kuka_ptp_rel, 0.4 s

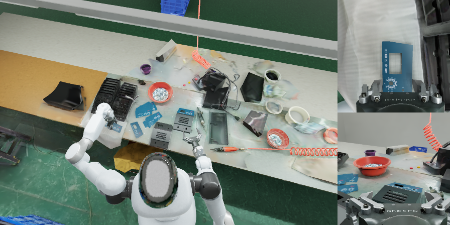R joints -105 72 31 128 12 -14 -1, 422 -215 154, 95 16 -27, 17 -98 2, 102. L joints 13 -37 34 -68 -157 11 -79, 540 407 26, 3 5 -100, 89 -45 0, 60. Camera -82 -32 1408, 47 -2 -88, -6 -100 -1

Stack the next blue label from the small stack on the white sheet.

L: PTP_REL {A1 -0.65, A2 0.37, A3 -0.23, A4 -2.69, A5 -0.18, A6 0.15, A7 -1.73}
L: GRIP(75.1)
